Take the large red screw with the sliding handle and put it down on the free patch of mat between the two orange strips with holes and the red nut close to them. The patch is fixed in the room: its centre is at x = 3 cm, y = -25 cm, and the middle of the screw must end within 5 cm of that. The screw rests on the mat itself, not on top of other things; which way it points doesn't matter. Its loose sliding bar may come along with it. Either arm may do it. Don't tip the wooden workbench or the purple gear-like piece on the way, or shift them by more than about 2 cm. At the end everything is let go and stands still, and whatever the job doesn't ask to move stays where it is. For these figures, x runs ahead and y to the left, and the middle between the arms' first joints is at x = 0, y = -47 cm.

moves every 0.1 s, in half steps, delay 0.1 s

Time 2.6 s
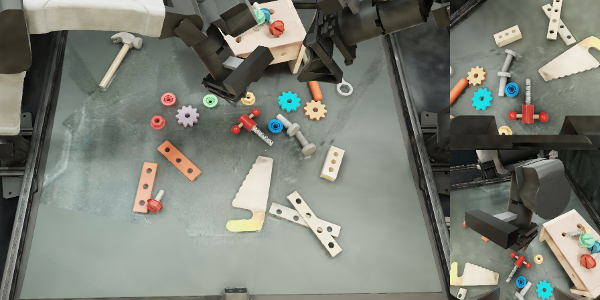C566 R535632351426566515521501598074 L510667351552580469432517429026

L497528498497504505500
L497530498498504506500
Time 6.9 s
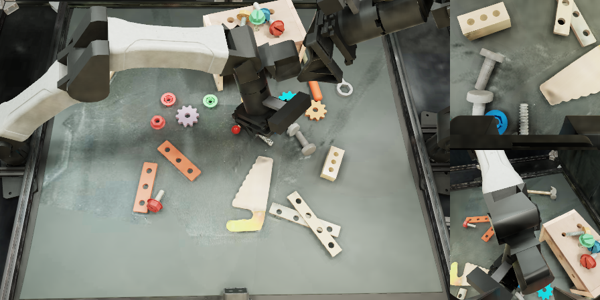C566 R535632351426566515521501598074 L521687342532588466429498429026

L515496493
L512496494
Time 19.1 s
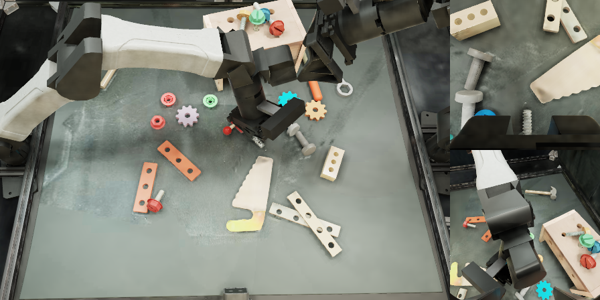C566 R535631352426566515521500598074 L518687340531589466427499431010

L493432500502500489491
L486400500504500483491
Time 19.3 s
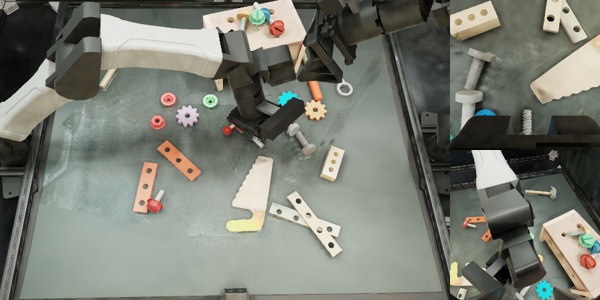C566 R535631352426566515521500598074 L517687340531589466427499431010

L467390499502500482491
L454386500504498481491
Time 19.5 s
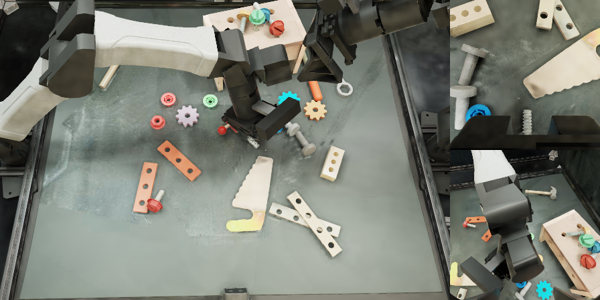C566 R535631352426566515521500598074 L513684339530589466427498431010

L452398499504498481491
L442426499503498485491
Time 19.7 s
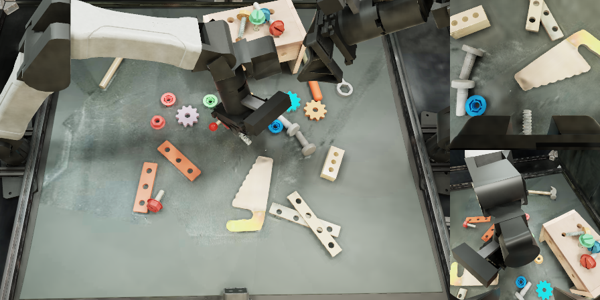C566 R535631352426566515521500598074 L507677338532588466427500431010

L434448501502496489491
L431458501502496494491
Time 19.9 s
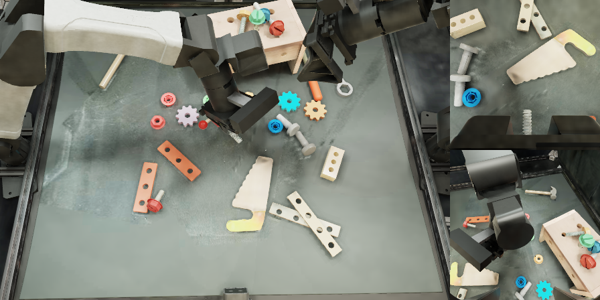C566 R535631352426566515521500598074 L501676337533588466427501431010

L432458504501496491491
L435454506502496487491
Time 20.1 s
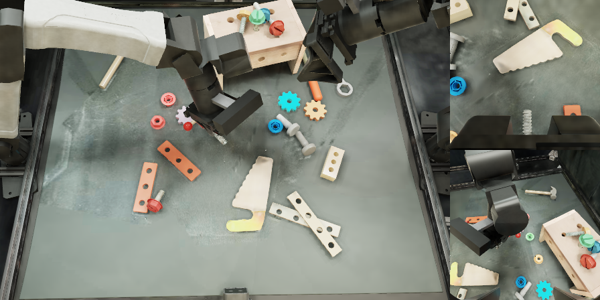C566 R535631352426566515521500598074 L494677337531589466428499431010

L433454505503496485491
L436456502504494483491
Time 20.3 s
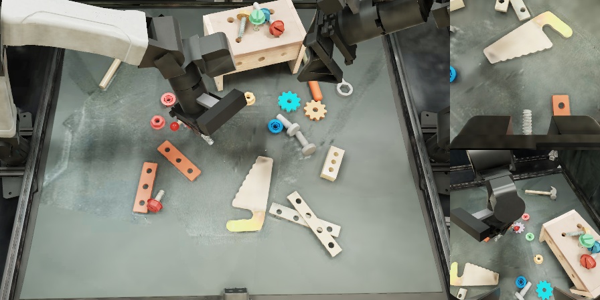C566 R535631352426566515521500598074 L486676337532589467429499430010

L434460501504494483491
L434462503504494483491
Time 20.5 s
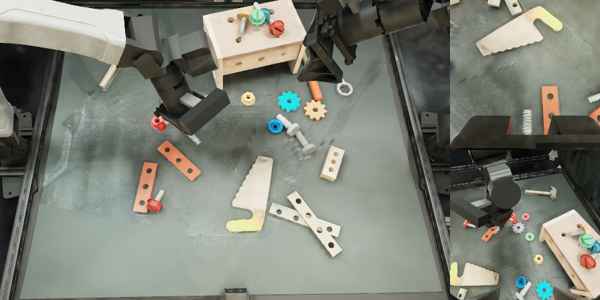C566 R535631352426566515521500598074 L479675336533588467429501430010

L433466505504494481491
L433466505505492479491
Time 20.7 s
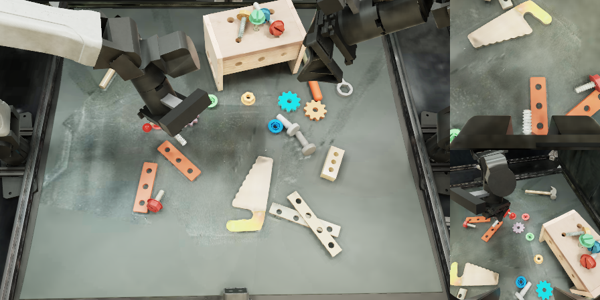C566 R535631352426566515521500598074 L472675336536588468430503429010

L434468503505494479491
L440482502505494482491
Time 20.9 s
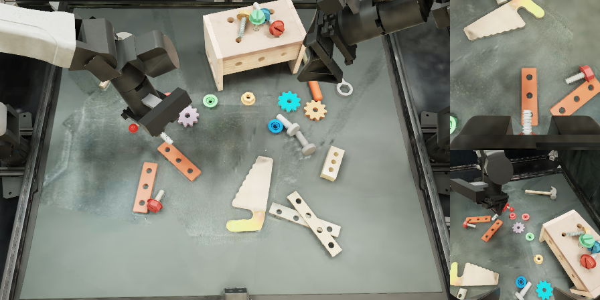C566 R535631352426566515521500598074 L465674335539587469431505428010

L442498504503492485491
L444508503502492489491
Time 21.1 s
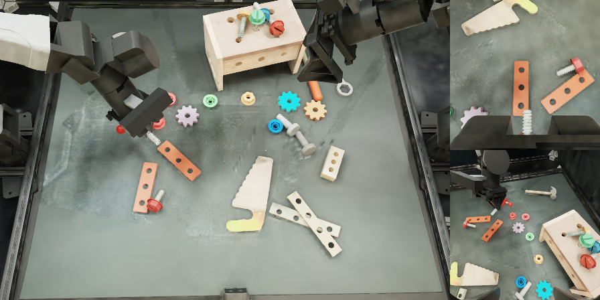C566 R535631352426566515521500598074 L459675335542586470432507427010

L466518503501494496491
L489518505500496500491
